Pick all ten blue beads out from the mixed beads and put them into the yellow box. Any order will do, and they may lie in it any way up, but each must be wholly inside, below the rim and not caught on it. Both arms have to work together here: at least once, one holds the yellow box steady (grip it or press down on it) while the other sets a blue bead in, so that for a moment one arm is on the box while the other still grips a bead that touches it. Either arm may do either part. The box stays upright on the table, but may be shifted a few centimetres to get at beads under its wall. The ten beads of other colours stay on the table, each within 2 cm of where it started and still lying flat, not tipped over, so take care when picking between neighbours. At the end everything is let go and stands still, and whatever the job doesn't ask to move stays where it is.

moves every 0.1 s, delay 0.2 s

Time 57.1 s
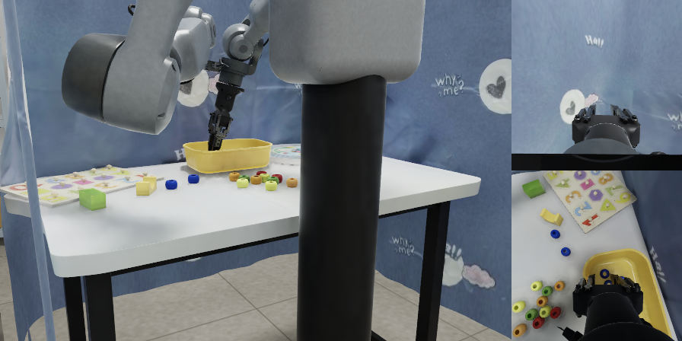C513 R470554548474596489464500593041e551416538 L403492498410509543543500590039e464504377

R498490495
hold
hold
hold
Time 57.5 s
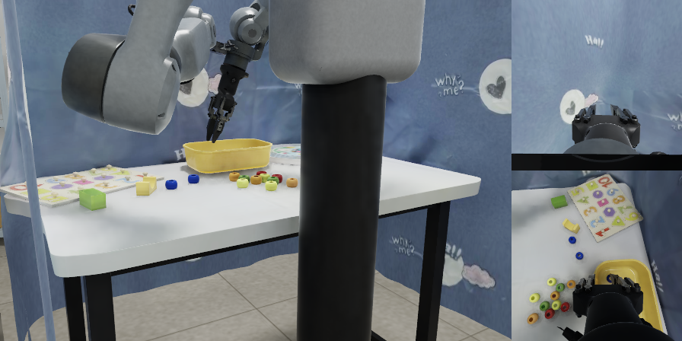C513 R470545542469594484455501589041e559410540 L403492498410509543543500590039e464504377

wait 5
R498501485500499500500
R497503470
R497503467499498500500
R497506468499497501500
R497511467e498512501
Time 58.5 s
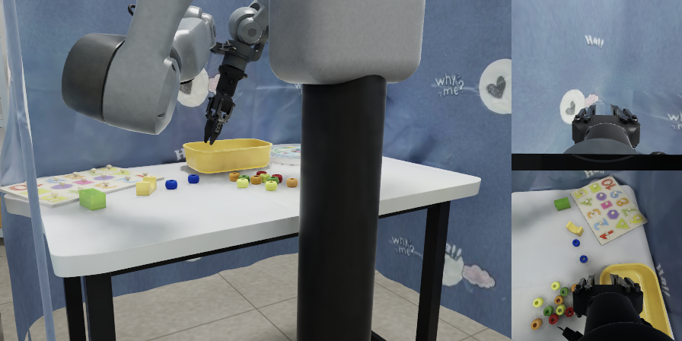C513 R469546535468593484455500589041e559411540 L403492498410509543543500590039e464504377

R498511468e498513501
R496517471498497500500
R493523475499497501500
R495518482
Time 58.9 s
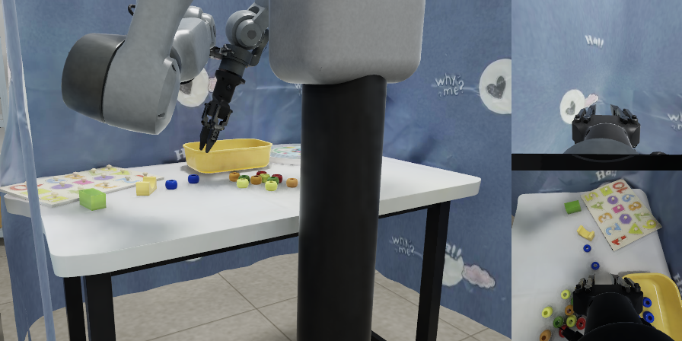C513 R467549524467593483453500588041e558414540 L403492498410509543543500590039e464504377

R494520489
R490527495
R491529493e492530498
R493524493e496528498
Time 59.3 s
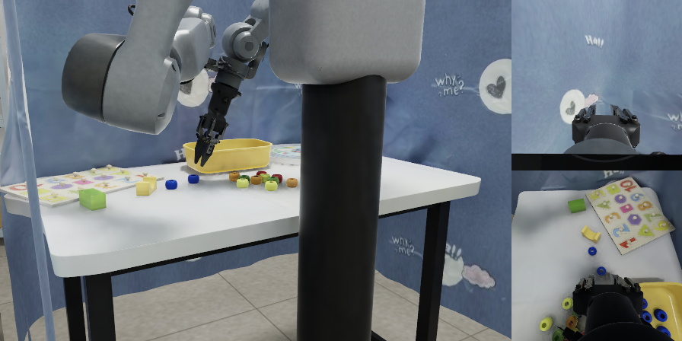C513 R464557518467592481451500587041e554421539 L403492498410509543543500590039e464504377

R495515495
R498510498
R498505500500499500490
R498502500500499500490
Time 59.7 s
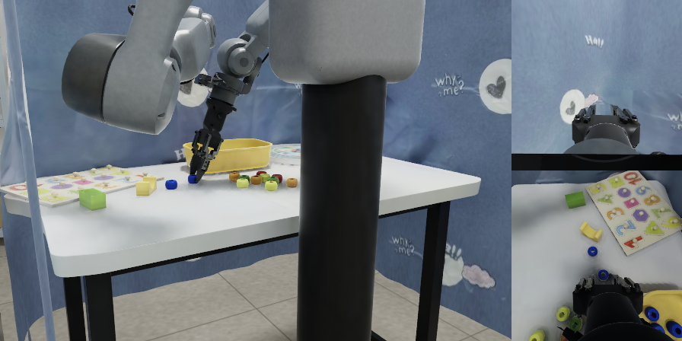C513 R462566516467593481451500587041e551430539 L403492498410509543543500590039e464504377

R500501500500500500471e504506501
R500502500500500500476e505507501
R508482503501500499483
R515462508503500498483
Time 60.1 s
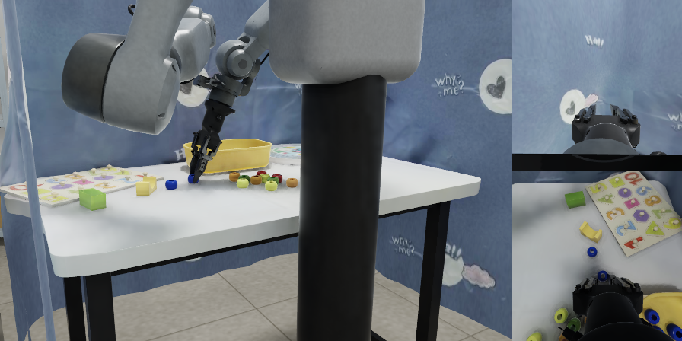C513 R461566516467592481451500587027e552429539 L403492498410509543543500590039e464504377

R506451524508501498483
R498452536512502496490
R494470523508500498490
R494488506503499501490
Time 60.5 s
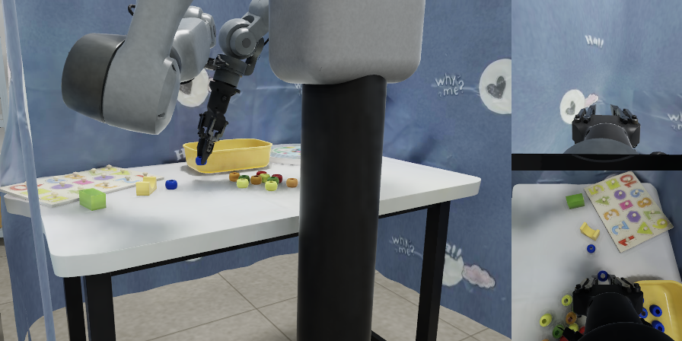C513 R466551524472596490452495588027e556420540 L403492498410509543543500590039e464504377

hold
Re498497499
Re498497499
hold
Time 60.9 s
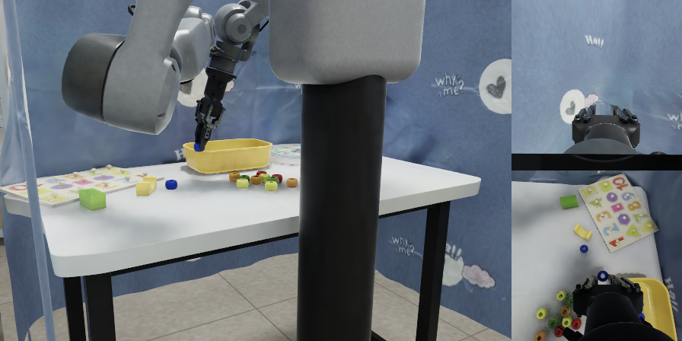C513 R464548525471596492452493587027e555416539 L403492498410509543543500590039e464504377

hold
hold
hold
hold
